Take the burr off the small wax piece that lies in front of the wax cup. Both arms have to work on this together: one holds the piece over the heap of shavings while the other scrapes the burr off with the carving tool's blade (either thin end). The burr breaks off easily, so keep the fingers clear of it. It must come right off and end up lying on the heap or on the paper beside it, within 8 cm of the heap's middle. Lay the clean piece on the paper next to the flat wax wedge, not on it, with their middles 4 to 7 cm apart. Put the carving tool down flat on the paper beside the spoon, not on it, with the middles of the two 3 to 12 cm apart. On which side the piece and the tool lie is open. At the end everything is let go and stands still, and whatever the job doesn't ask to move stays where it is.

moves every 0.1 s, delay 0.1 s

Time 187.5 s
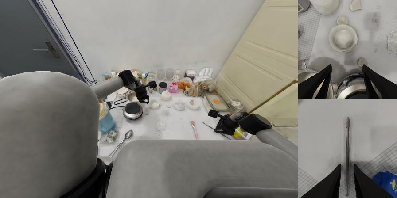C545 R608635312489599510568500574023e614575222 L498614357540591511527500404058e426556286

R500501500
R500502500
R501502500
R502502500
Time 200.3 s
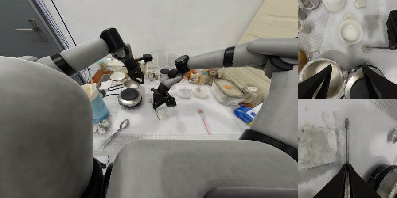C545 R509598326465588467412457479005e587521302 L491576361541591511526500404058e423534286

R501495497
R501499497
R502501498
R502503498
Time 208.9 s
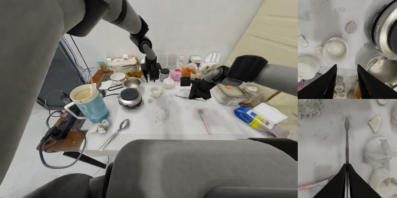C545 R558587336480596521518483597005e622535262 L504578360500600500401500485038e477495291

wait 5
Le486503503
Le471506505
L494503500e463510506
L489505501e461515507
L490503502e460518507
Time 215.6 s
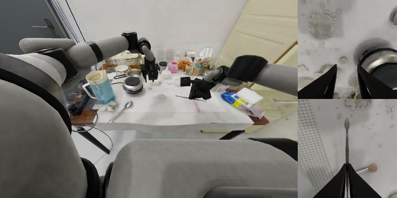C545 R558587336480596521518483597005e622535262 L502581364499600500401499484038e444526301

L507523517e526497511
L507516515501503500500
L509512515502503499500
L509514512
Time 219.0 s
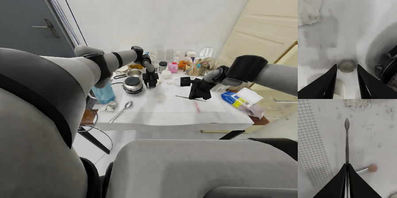C545 R558587336480596521518483597005e622535262 L503602376499600500401499489038e461531308

L500506499
L500505500
L500506500
L500506499
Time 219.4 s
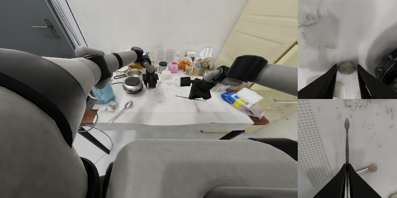C545 R558587336480596521518483597005e622535262 L503603376499600500401499489038e461531308

L501506499
L500500500
hold
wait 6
L500502500
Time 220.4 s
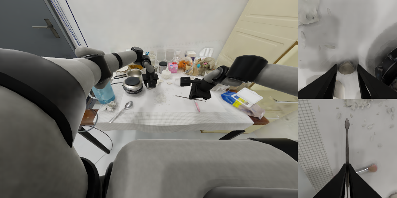C545 R558587336480596521518483597005e622535262 L503603376499600500401499489038e461531308

L500503500
L500503500500500500478
L500503500500500500478
L500502500501500500489
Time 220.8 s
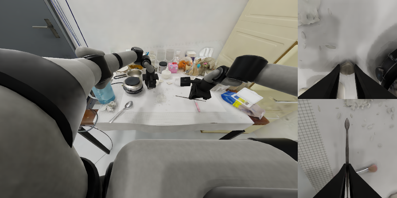C545 R558587336480596521518483597005e622535262 L503603376500600500401500489027e461531308

L500502500501500500491
L500502500500500500491
L497502501500499500491
L499487500
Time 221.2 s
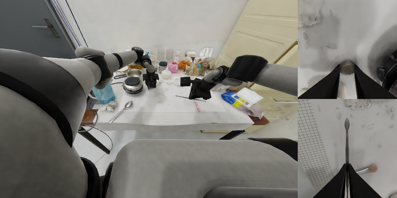C545 R558587336480596521518483597005e622535262 L504603376500600500401500490026e461531308

L501471499
L500474500
L500473500
L501471495
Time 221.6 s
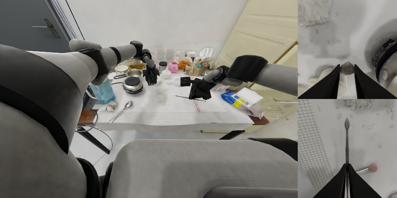C545 R558587336480596521518483597005e622535262 L504595376501600501401501489026e461527308

L500479497
L500488501501479501490e493480491
L498499500500458501490e487478486
L497498501501452500490
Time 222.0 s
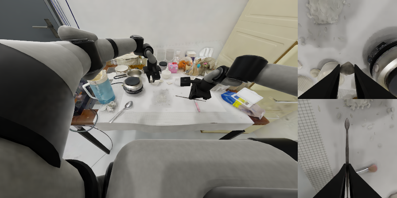C545 R558587336480596521518483597005e622535262 L505589375499600500403499477026e459521306

L497494503502451500490
L499494502502451500490
L501498499501452500490
L501499499501452500490
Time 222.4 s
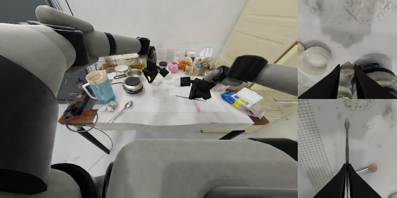C545 R558587336480596521518483597005e622535262 L504589375500600500451499413026e457514301

L505499499501452500490
L511498495496467498490
L514497494492480495490
L511496493490483495490
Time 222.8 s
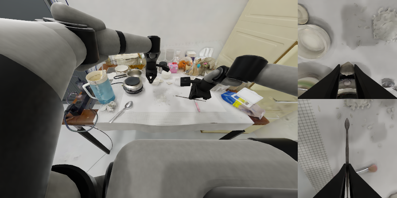C545 R558587336480596521518483597005e622535262 L505588375501600497507497400026e463513303

L509499491489483495490
L513499490489484494490
L513497491490484494490
L512497492490483495490
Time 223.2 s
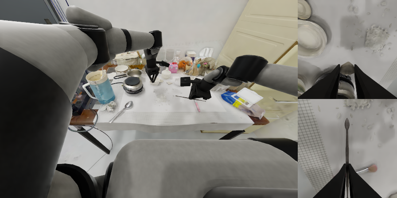C545 R558587336480596521518483597005e622535262 L508586373511598486531483406026e468514305

L512497492489483495490
L513497491489483494490
L514497491490483494490
R499501501501500500495 L513497491490483494490
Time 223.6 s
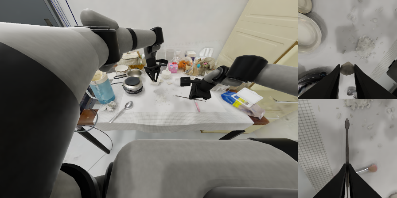C545 R558587336480596521518483597005e622535262 L511584370522595477552469420026e474515306

R497501503502500500495 L513497491489484494490
R494502505504499500495 L513498492489484494490e522499499
R493503506504499499495 L513499492490483494490e523499499
R492503506504498499495 L513498492490483494490
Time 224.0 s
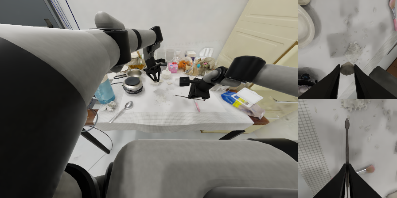C545 R557587337480595524518479596005e621535263 L515583368537588471566453441026e480516307

R492502507505498499495 L511497494491484495490
R492502507505499500495 L511500494491484495490
R491502506504499500495 L511503493490483495490
R491502506504498499495 L510505493489483494490e513506501
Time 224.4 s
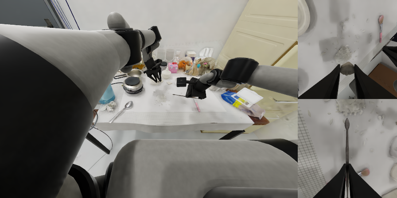C545 R555588340482593531517472595005e620534265 L518582366549582471574443465026e487516307

R492502507505498499495 L510505494490483494490e524505497
R492502507505498500495 L510506493490483495490
R492503507504498500495 L513505493490484495490
R492499506504498499495e496469513 L513504492489484495490
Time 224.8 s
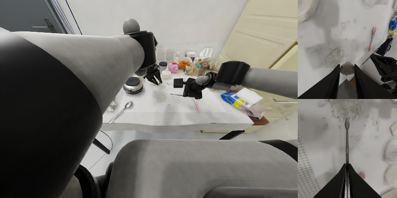C545 R552591343482591537514466593005e619534268 L520586364564573475574433493026e493518307

R493495508505499499495e495463515 L507502494489484496490
R491491506505498499495 L503501495488483496490
R490492506505497499495 L498503496488482496490
R492498506504498499495 L499506498488485495490
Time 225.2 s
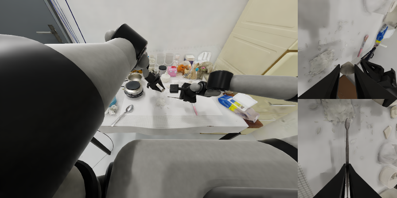C545 R550598346483589542513460591005e618533272 L525595362572566480569429515026e489519310

R494500503e494474513 L500505498494490498490
R495498504502499500495e493465515 L499505500495492498490e492493506
R496492502 L501499499498494499490e496483504
R494490501 L501494499501494500490e498477503
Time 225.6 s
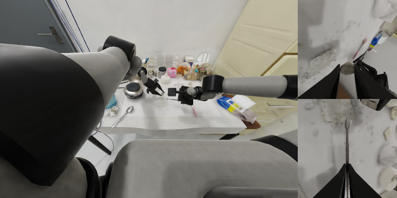C545 R548604348484588545511456589005e615530277 L525603360578560483561429535026e482525312

R498496500501499500495 L501493499500494500490e498477503
R497496503503499500495e490464518 L504493499499492498490e496480503
R495495505503499500495e487460522 L503496497498492499490e495482503
R494490506503498499495 L501497497498493500490e497481502
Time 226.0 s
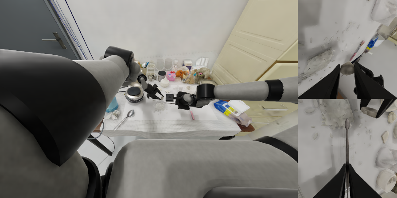C545 R547613348483587547511454588005e613532281 L526612361580558487558429540026e480530313

R495489507504499500495 L500495498500495500490e499484501
R496496502 L500493500e500487500
R497497500e494487507 L501493500
R498496502e496490505 L501496501
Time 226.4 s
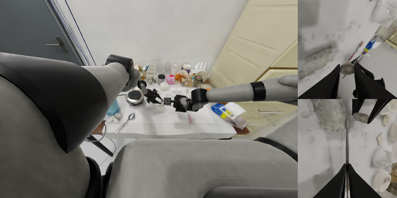C545 R546621350484585549509452587005e610533286 L526621360581558490555430545026e479535314

R499497500 L501497500
R499498501 L501497502
L501498502
L501499502
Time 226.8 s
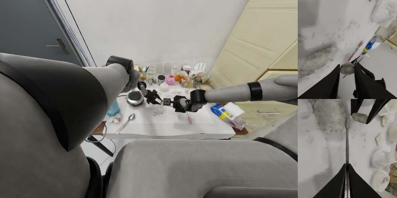C545 R546623351484585550509451587005e609533287 L526623360581558491555430545026e479536314

hold
hold
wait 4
R499500501
R497502504
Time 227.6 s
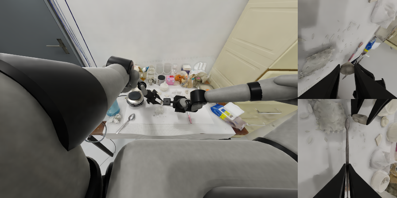C545 R545623351483585550509451587005e608533288 L526623360581558492555429545026e479536314

R497501503e491490509
R497501502e490488510
R496500503
R496498504
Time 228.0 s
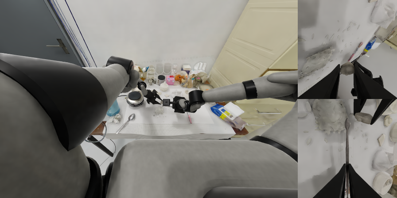C545 R545625352484586549509452587005e606532291 L526623360581558492555429545026e479536314

R498498504
R498498504e493492506
R498498504e493491506
R499498505
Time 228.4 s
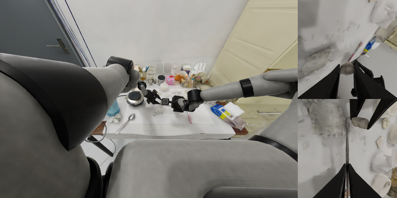C545 R544625353483585549509451587005e604531292 L526623360581558492555429545026e479536314

R500496506
R501496504
R501495503
R502493504
